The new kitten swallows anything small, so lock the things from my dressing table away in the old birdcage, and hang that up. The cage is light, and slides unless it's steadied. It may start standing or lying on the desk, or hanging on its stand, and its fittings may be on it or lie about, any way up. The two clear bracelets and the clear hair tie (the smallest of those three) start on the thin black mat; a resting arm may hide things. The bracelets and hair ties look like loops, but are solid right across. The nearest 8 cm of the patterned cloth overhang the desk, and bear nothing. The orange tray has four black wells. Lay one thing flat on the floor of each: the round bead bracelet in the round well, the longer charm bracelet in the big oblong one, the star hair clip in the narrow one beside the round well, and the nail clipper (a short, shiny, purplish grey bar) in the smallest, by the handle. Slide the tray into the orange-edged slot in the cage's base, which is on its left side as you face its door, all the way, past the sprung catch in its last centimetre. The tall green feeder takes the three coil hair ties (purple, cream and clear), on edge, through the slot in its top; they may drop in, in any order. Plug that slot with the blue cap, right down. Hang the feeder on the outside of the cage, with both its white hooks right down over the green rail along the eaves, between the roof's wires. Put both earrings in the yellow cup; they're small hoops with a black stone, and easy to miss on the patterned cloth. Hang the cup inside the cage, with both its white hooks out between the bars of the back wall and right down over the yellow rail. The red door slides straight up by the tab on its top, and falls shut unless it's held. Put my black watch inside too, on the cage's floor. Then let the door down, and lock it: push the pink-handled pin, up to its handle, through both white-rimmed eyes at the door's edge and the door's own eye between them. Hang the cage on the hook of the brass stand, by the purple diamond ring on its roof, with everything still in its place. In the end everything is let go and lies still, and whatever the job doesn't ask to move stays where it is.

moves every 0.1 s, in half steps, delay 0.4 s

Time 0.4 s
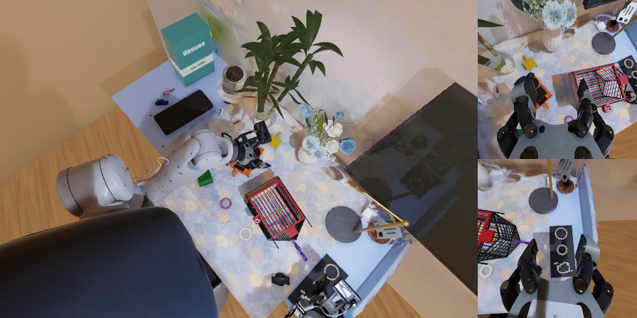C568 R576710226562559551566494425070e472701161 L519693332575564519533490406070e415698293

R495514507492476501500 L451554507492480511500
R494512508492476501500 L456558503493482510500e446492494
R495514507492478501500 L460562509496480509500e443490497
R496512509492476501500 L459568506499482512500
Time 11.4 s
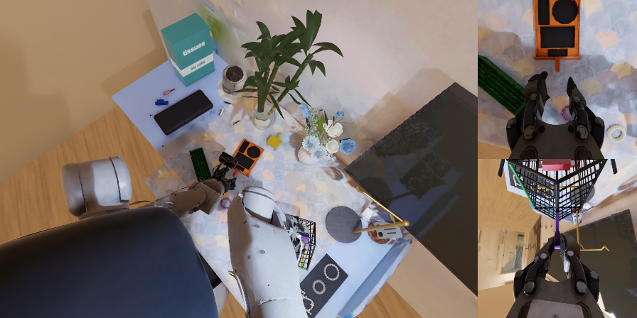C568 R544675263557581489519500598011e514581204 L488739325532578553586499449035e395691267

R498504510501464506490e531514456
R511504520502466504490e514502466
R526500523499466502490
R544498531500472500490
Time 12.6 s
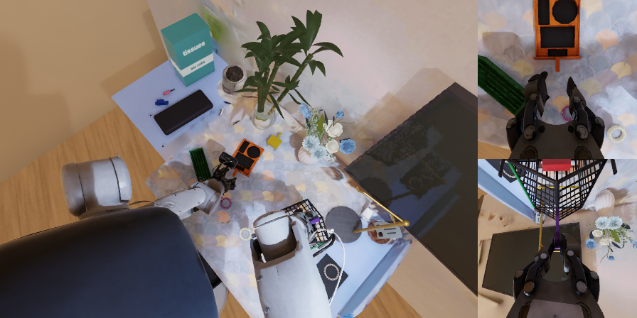C568 R553675275552583522460500592011e522584191 L488739325532578553586499449035e395691267

R510500507
R504508505e475486522
R504514505e468482529
R508508503
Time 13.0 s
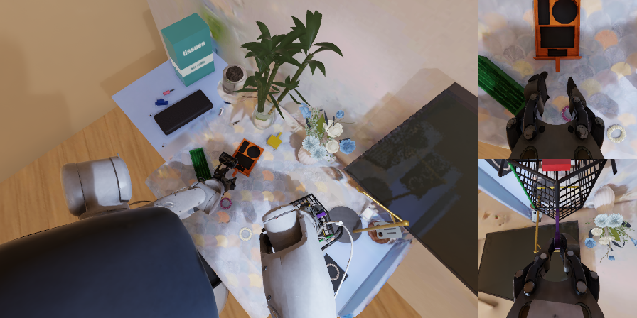C568 R557675278551583524458500591011e519582195 L488739325532578553586499449035e395691267

R508508503
R500506503
R499504502e489494509
R499502502500498503522e487494508
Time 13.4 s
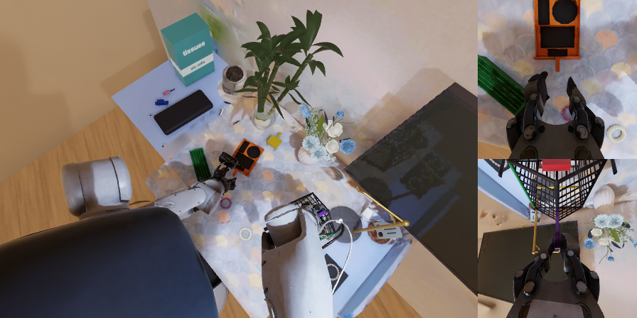C568 R559677280552582524457501590011e515580199 L488739325532578553586499449035e395691267

R500498500500498500522
R501498498500500500517
R497504498
R494504501
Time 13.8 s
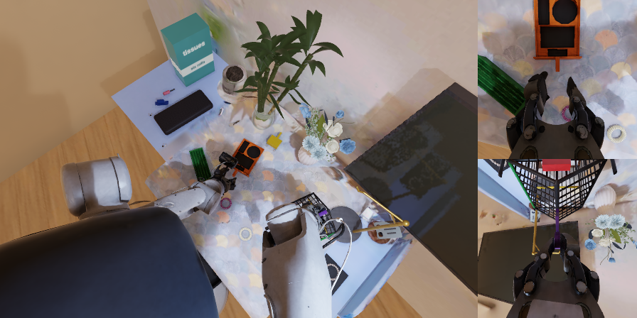C568 R559678280551582525457500590014e514580200 L488739325532578553586499449035e395691267

R497504500
hold
hold
hold
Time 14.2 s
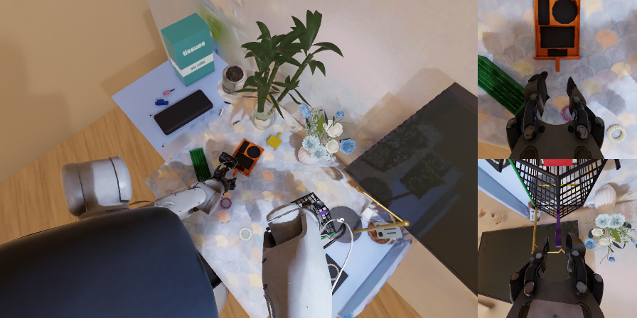C568 R559678280551582525457500590031e513579200 L488739325532578553586499449035e395691267

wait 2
R484476491 L508514510
R468452483500504500500 L512528521
R474452489 L509524519
R493462485508512506540e467472484 L508526520
R502468472511526515540e471474479 L514534525
R517474465511530512532 L515540528
R519484469512532514513 L517540529
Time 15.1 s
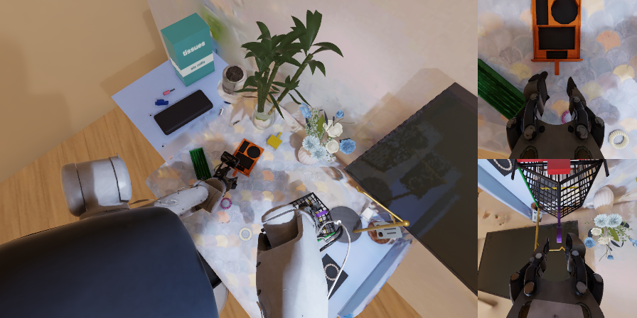C568 R555672278551583524458500591031e510575197 L489743327532578553586499449035e397692269

R522492469513534516500 L509524519499500502466
R523496470513532516500e495494487 L501506508500500503466
R525502468513532516500e493494493 L500500503500500500480
R523504467510532514500 L500500500500500500491
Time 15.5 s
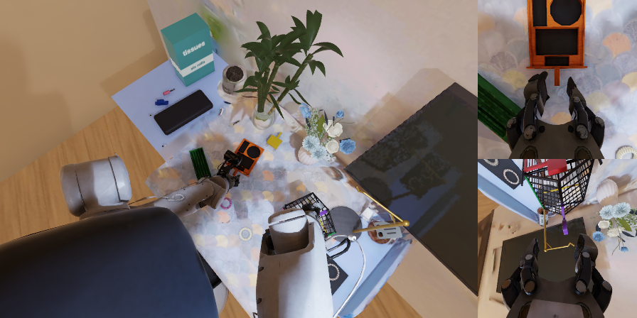C568 R556669272546587520478489597075e507572194 L493751332533578553586499449035e400694271

R523508470511532515500 L500500500500500500491
R523512470511534515500 L500500500500500500491
R523518467511534515500
R523522467510532517500
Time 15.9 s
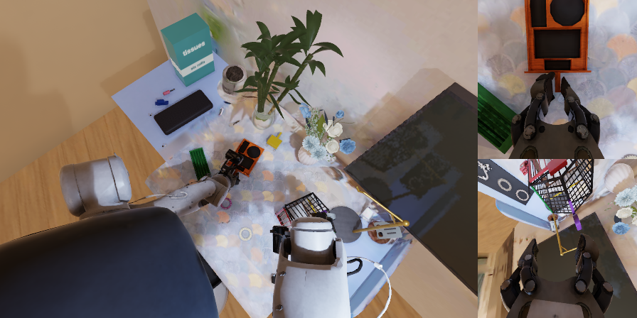C568 R560669266539590518503479598076e508572191 L493752333532579553586499449011e402694272

R525526468512532518500
R525530468511534515500
R525536468510534517500e519514494
R525538468510532517500
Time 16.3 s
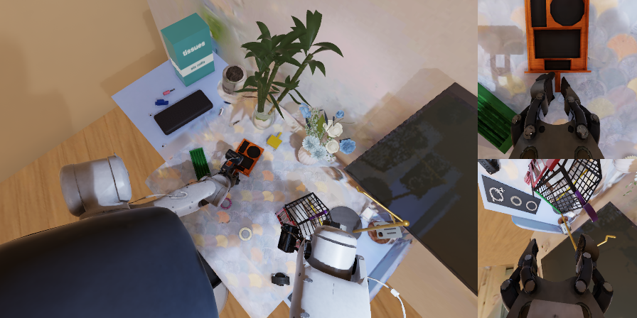C568 R564672260533593517526474593076e510573189 L493752333532579553586499449011e402694272

R526542467511534515500
R524546466510534517500
R523552467510534517500
R525554468510534517500
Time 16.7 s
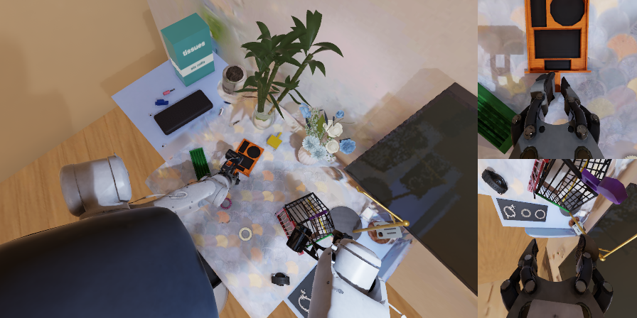C568 R570679253524595518553471580076e515576187 L493752333532579553586499449011e402694272

R524560466510534517500
R527562468510534517500
R523566467509532516500e546552473
R525568468509532516500e543556469
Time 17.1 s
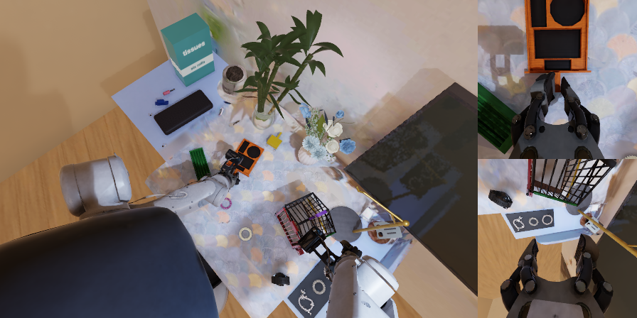C568 R574688248519596521571472565076e520581185 L493752333532579553586499449011e402694272

R513546482508522513500
R515544481508520510500
R519556479509526511500
R514552476505522511500
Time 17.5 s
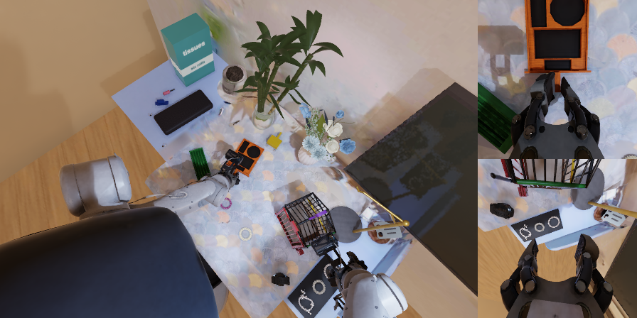C568 R580702241512596524588478541076e528590182 L493752333532579553586499449011e402694272

R513554478505520511500
R519560479506524512500
R516558477506522512500
R515558479508520510500e520556478
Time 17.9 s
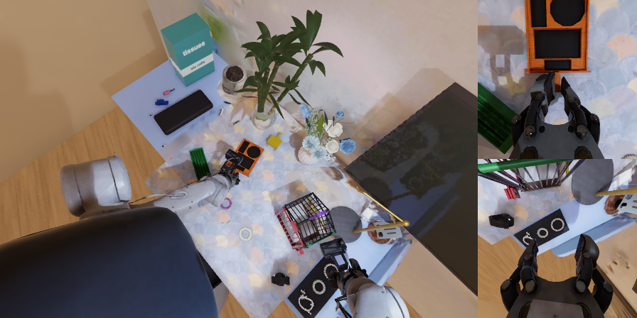C568 R583712237509596527595483527076e534598180 L493752333532579553586499449011e402694272

R517560480508522510500e519560477
R514560480506522509500
R509542487504514505500
R507532490504510505500
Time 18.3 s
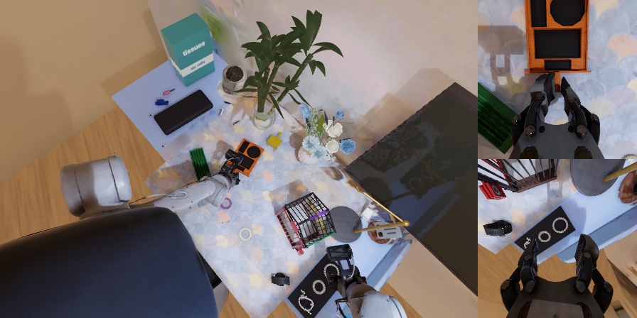C568 R586722234507595530598488513076e537606179 L493752333532579553586499449011e402694272

R509528494504510505500
R507528493504510505500
R503522495502508504500
R503516495502506504500
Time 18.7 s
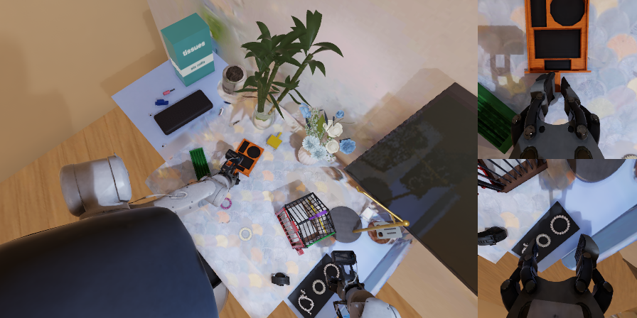C568 R589732230506594533600493500076e540616176 L493752333532579553586499449011e402694272

R502514497
R503512495502504501500
R502512497502506501500
R504512498503506502500
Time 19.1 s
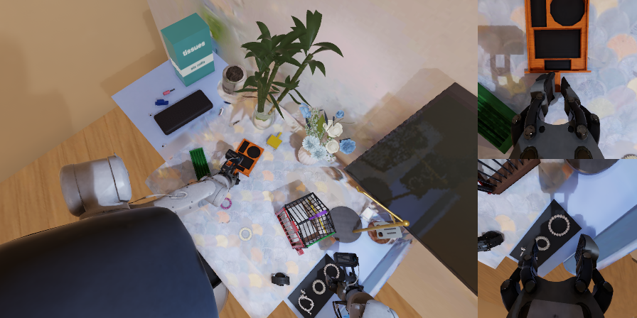C568 R590737229505594534600496495076e541620176 L493752333532579553586499449011e402694272

R504510498e502516490
R502504497
hold
hold
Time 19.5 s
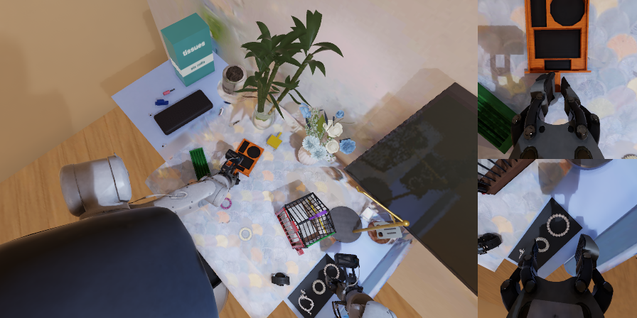C568 R590740228506594535600497492076e541622176 L493752333532579553586499449011e402694272

hold
hold
L500470497500506500491
L499440494500510500491
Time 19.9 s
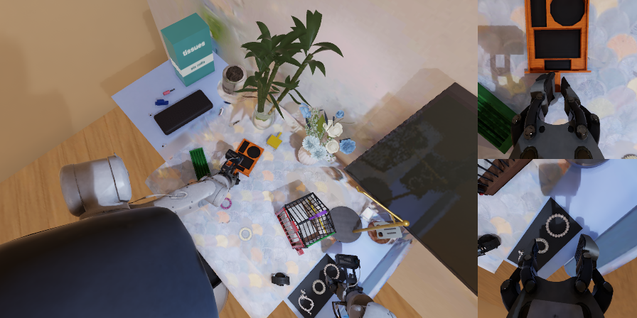C568 R591740228505593536600498491076e541624175 L493752333532579553586499449011e401694272

L501454488503524500491
L501486478501536498491
L492504473500538500491
L493502475502538501491
L493502478502538501491
L493502478500538500491
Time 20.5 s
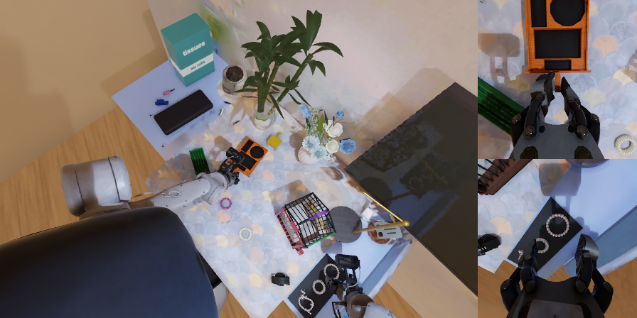C568 R591740228505593536600498491076e541624175 L493744331539578548579499438011e397693275

L492502480502538501491
L492502480502538501491
L495500479502540501491
L494500481502538501491
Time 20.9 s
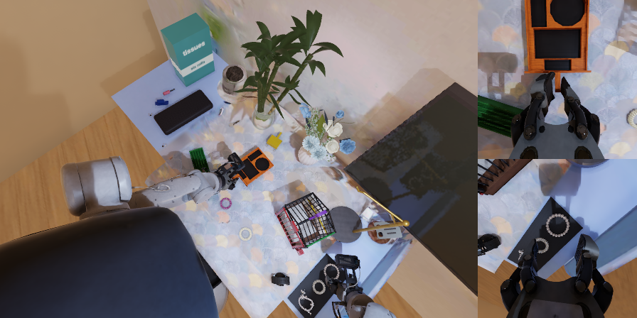C568 R591740228505593536600498491076e541624175 L493744325552578535557498418011e388690282

L494500481502538501491
L495502479500538500491
L494506484501534498491
L495510487502530501491
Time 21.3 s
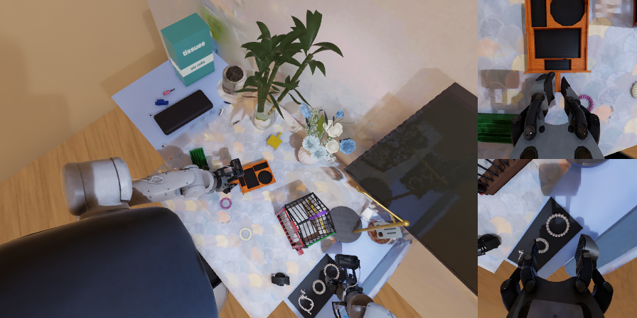C568 R591740228505593536600498491076e541624175 L492745320559578518531499405011e381687290

L495516494502516501491
L500516503
L498518499
L500516500
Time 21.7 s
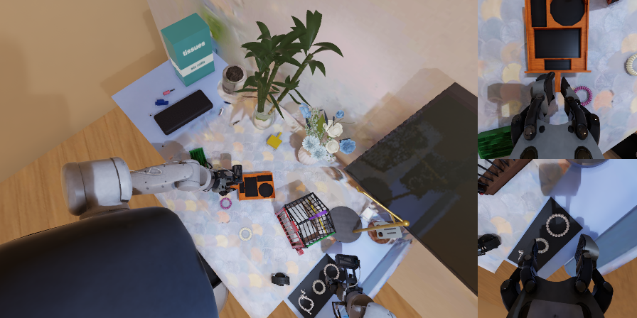C568 R591740228505593536600498491076e541624175 L492745316562578502504499400011e379684298

L501514498
L501514498
L501510498
L501506498
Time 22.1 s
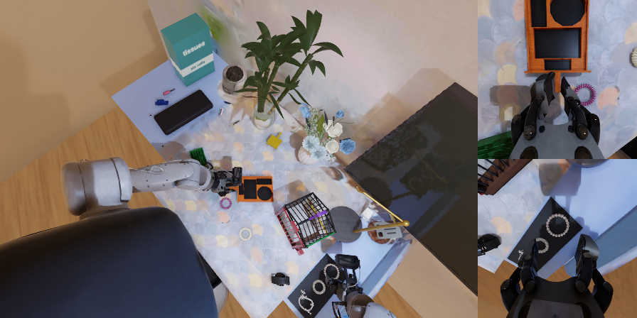C568 R591740228505593536600498491076e541624175 L492749316562578500500500400011e379683300

hold
L501500498500502500520
L502500501500502500520
L502500501500500500515
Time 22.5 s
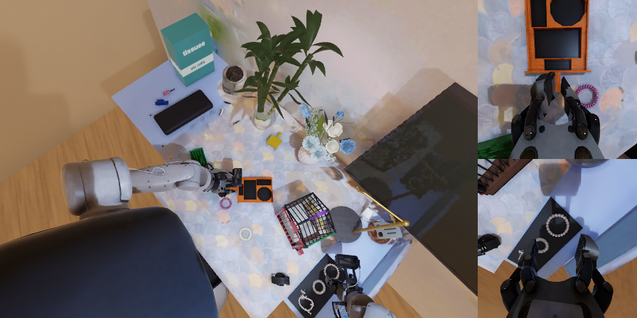C568 R591740228505593536600498491076e541624175 L492751316562578500500500400011e379684300

hold
hold
hold
hold
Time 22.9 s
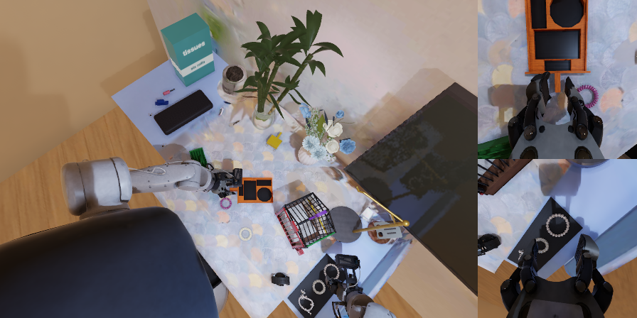C568 R591740228505593536600498491076e541624175 L492751316562578499500499400028e379684300

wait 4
R501516506 L486472502
R501532508 L473446503
R498532510 L478450504
R496534512 L480464518493486495514
R499538516 L479468534486474492514
R496544519 L479478544485468490509
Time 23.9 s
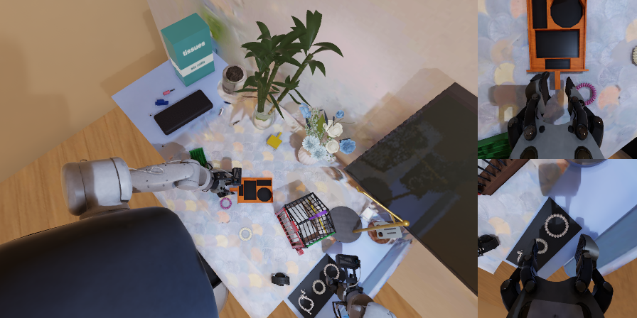C568 R591742228506593536600497491076e541626176 L490748316562578499500499400029e378683300

R496544519 L484486547485466490500
R495528514499500502466 L485492546482466490500
R495512507499500502466 L486492548485464490500
R499502504500500500478e499506494 L486494548485464490500
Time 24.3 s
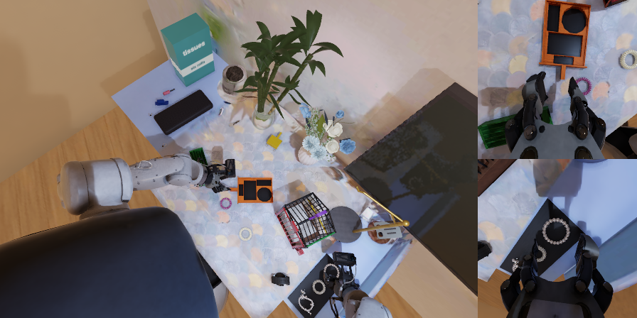C568 R592750230506593535600497491076e541632179 L486739321566575503515491401042e372679296

R498502503502500501487 L485494546484466489500
R499502502502502501487 L486492548484466489500
R500502500500500500487 L486492548485464490500
L487492547485464490500
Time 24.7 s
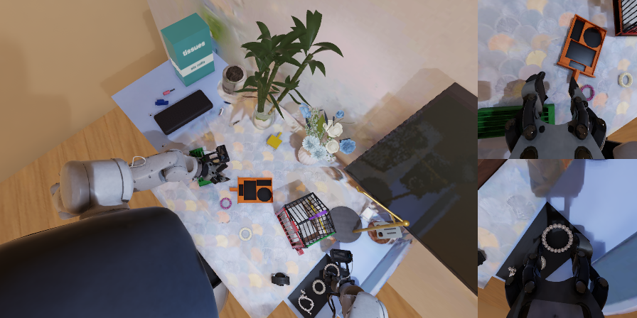C568 R591753232505594535600498491056e541636182 L483738329569571511535480409043e372679289

L488490545484466489500
L487490550484466489500
L487490550484466489500
L488490548485466490500
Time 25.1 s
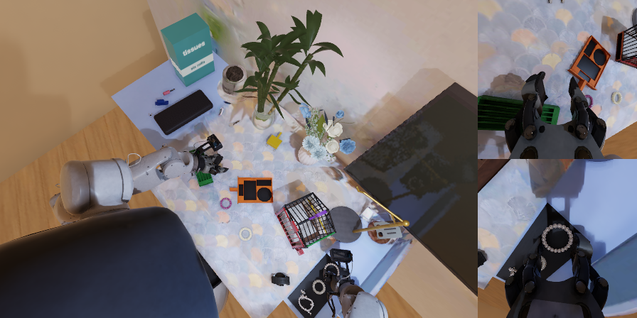C568 R591753232505593535600498491056e541637181 L481737338571568521555466423043e374681282

L488490548485464490500
L489490546485466487500
L489490546485466487500
L487490550485464490500
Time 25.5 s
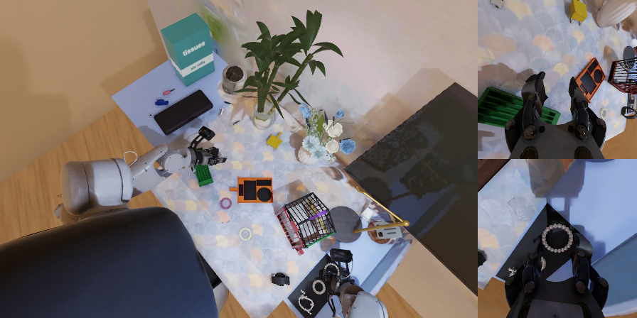C568 R591753232505593535600498491056e541637181 L478735348569565531570452447043e379684276

L490488549485466490500
L487490542483468486500
L484490540483468486500
L473496528481472485500
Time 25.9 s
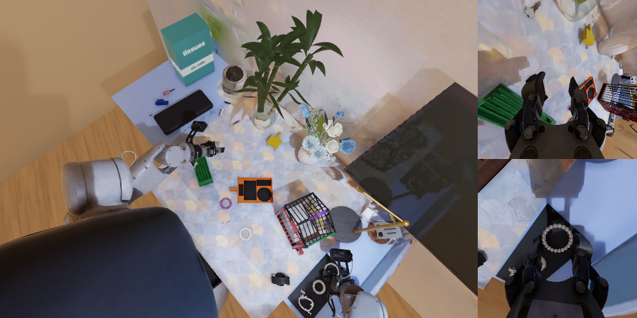C568 R591753232505593535600498491056e541637181 L475734357565564541576441472043e385687272

L471496514481478485500
L470504508485484490500
L477500506490490490500
L480502501491492491500
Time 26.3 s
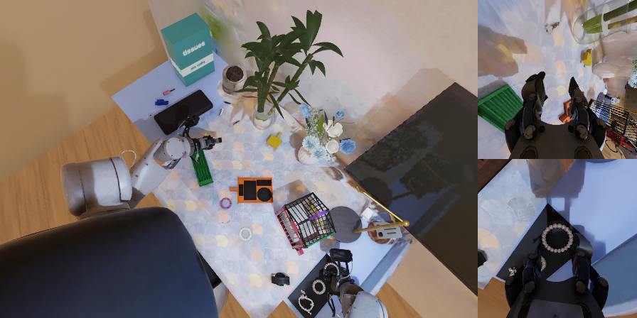C568 R591753232505593535600498491056e541637181 L473732363561564547574433494043e391690270

L483502500493492493500e484492499
L484502499493494495500e479492502
L484504499492496497500
L487500498493496495500
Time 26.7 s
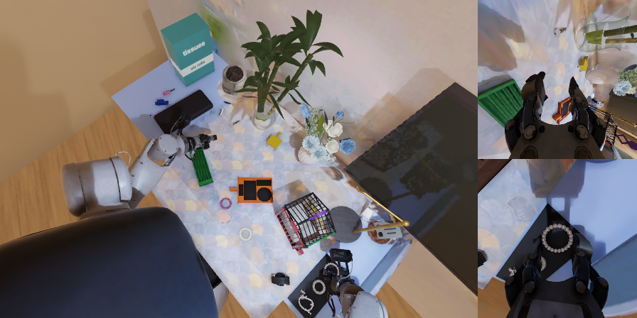C568 R591753232505593535600498491056e541637181 L468732364562563547567427510043e393690267

L484502501495496494500
L488502499495498497500
L493502500e488496504
Le488496504
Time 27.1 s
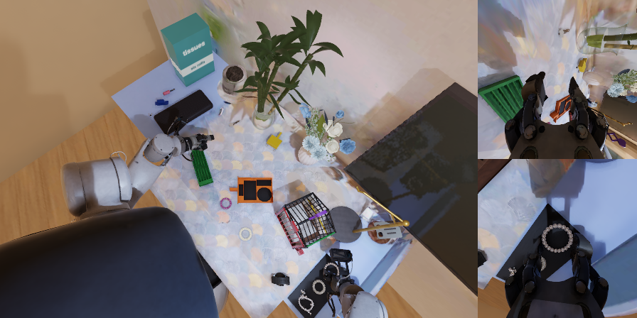C568 R591753232505593535600498491056e541637181 L465733364563563546564425517043e391689267

hold
hold
hold
L483502500489492492500
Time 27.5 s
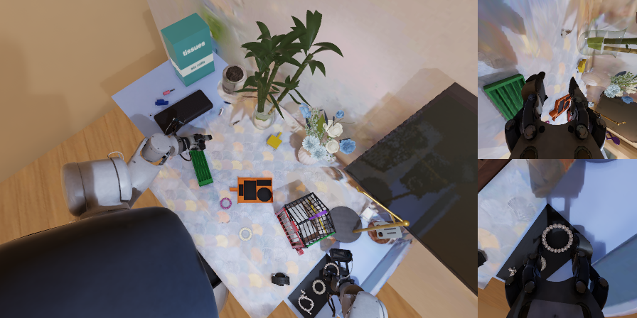C568 R591753232505593535600498491056e541637181 L464733364563563545562424519043e391689266

L464504499477482484500
L452508503473478483500
L456508503471480482500
L461506507470480484500e497500505
L464506506470480487500e494500508
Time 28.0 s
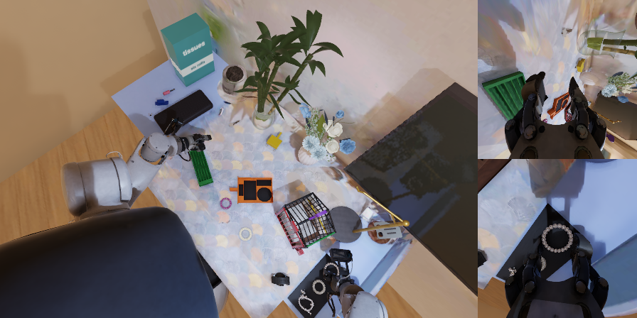C568 R591753232505593535600498491056e541637181 L461733363564563543557423529043e390689266

L467506509472480488500
L469506510469480488500
L475504514469480488500
L479502517468480490500
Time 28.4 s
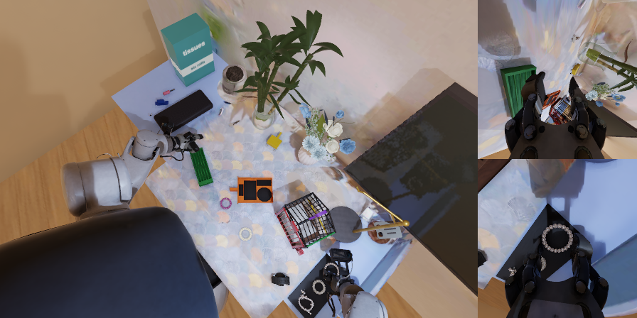C568 R591753232505593535600498491056e541637181 L454734363566564538541426553043e392689266

L486502517469482493500
L491502520469482493500
L499502526469480495500
L497518515458480500500e361426601
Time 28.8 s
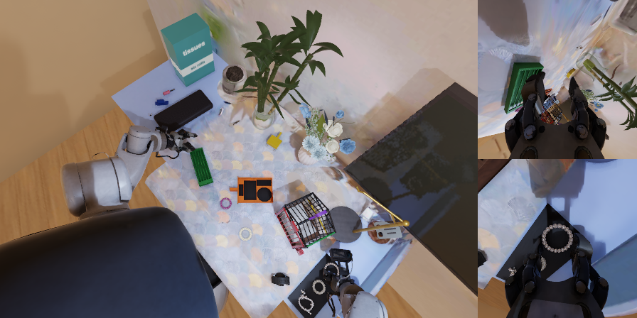C568 R591753232505593535600498491056e541637181 L449735364567567532528437572043e392690269

L506526512448478505500e392432615
L513528516443474509500e428448620
L527526521442472513500e473472618
L540524526444472517500e511494617
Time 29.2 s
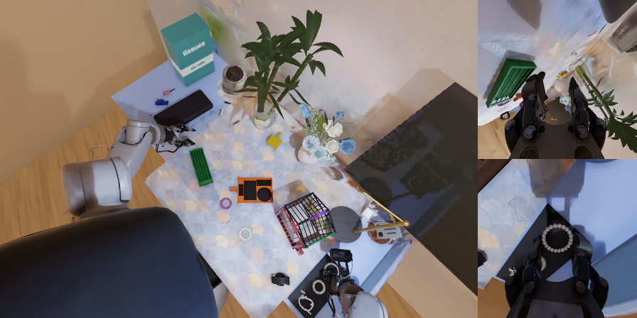C568 R591753232505593535600498491056e541637181 L449733369567568530515448584043e385688278

L559518534450472519500e536502620
L573510539456474521500e548498627
L555502526474484513500e527486594
L550498526486490512500
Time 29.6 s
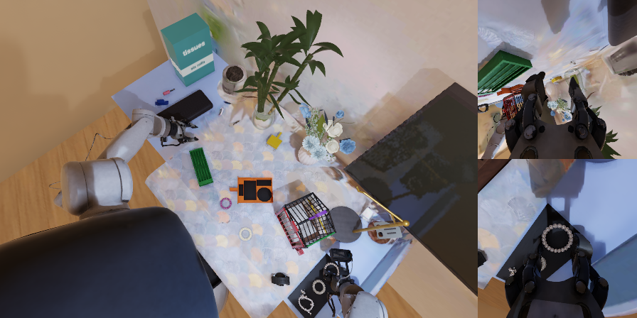C568 R591753232505593535600498491056e541637181 L452735374562576521503471596043e376682293

L548510529485484519500
L557498530489486512500
L560498530492486511500e556494559
L560502530491484516500e565490560
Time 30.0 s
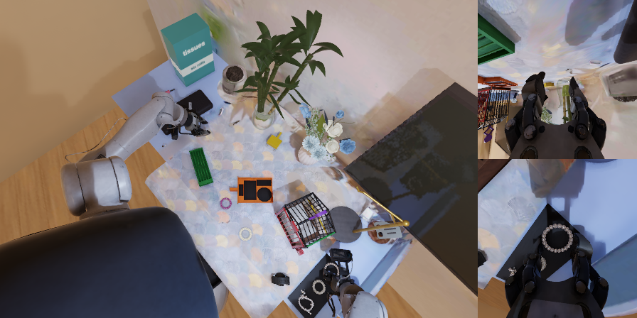C568 R591753232505593535600498491056e541637181 L463738381548587510488495599043e383681314

L558500529494488515500
L544498521496492509500
L536500515497494508500
L529500515497494508500e533484530
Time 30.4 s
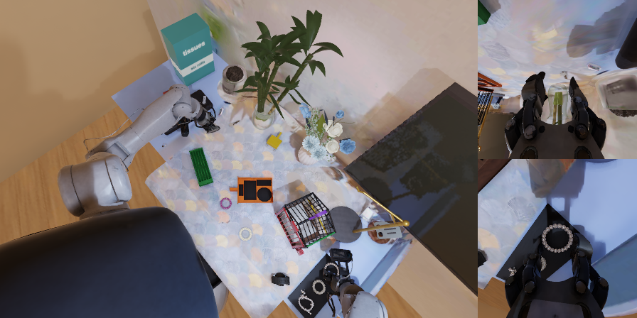C568 R591753232505593535600498491056e541637181 L473738387539592509477500597043e393681324

L528498512498494506500e525480530
L521500512500494507500
L517502507499496504500
L514500508499498504500
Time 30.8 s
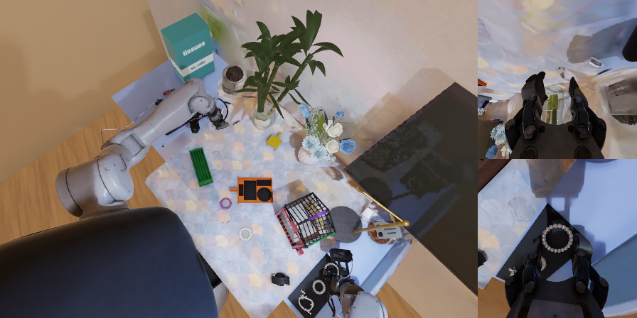C568 R591753232505593535600498491056e541637181 L483738391531595508471502596043e404679332

L511500505499498504500e512486518
L514500505499496504500e509482519
L510502507
L511500505500498503500
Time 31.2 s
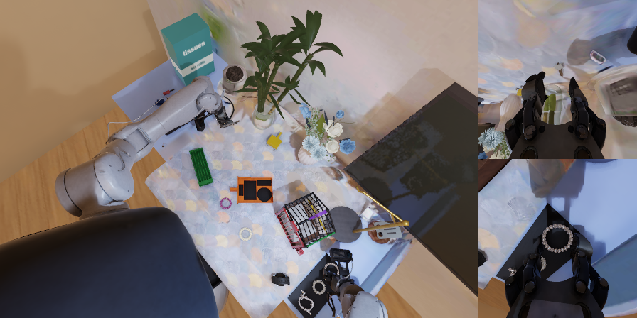C568 R591753232505593535600498491056e541637181 L486738393527596508468501595043e408677336

L505500503
hold
hold
hold
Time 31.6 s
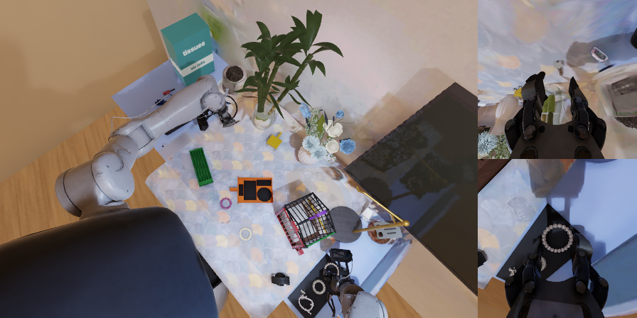C568 R591753232505593535600498491056e541637181 L489739394524597509467500594043e411675338

R496466499
R490432500500502500490
R468410507500512500490
R442410510498518499490
R419412514499518502490e488420440
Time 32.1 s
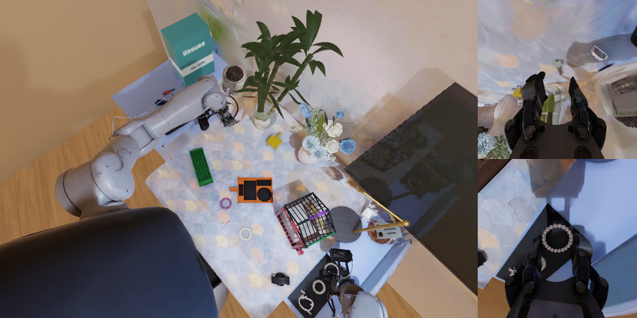C568 R589752232504594534600499492056e541633179 L489739394524597509466500594043e412675339

R416412515498518503490e482434441
R415410524500518503490
R416414526499518502490
R416418526499518502490
